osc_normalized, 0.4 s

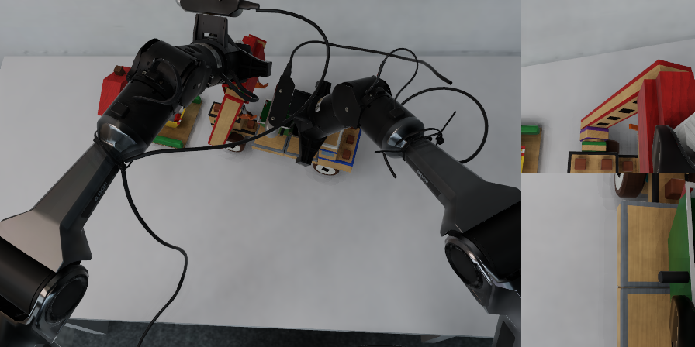R 416 -21 121, 29 39 -87, 95 -26 20, 2. L 464 67 269, 66 -26 -71, -28 -95 9, 21. Camera 1 -6 849, 41 6 -91, 1 -100 -6

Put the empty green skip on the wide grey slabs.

[0.000, -0.021, -0.042, 0.027, 0.007, 0.002, 1.00, 0.000, 0.000, 0.000, 0.000, 0.000, 0.000, 1.00]
